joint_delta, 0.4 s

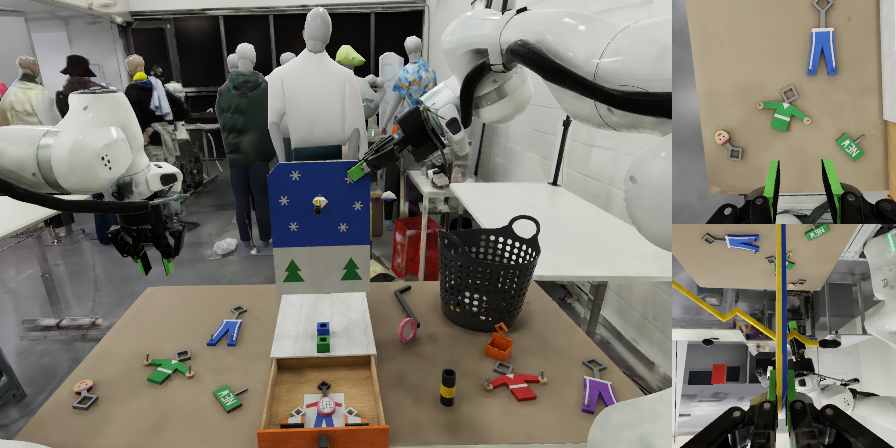R joints -26 -11 39 -103 63 100 93, 476 -43 435, -2 82 -57, -100 -3 -1, 9. L joints -5 -35 -3 -138 0 115 -7, 415 347 269, 22 1 -97, 2 -100 -1, 36. Camera -309 -14 611, 94 1 -34, 1 -100 -2

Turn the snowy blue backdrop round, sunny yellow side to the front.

R507436477444535477488491 L500500500500500500500499
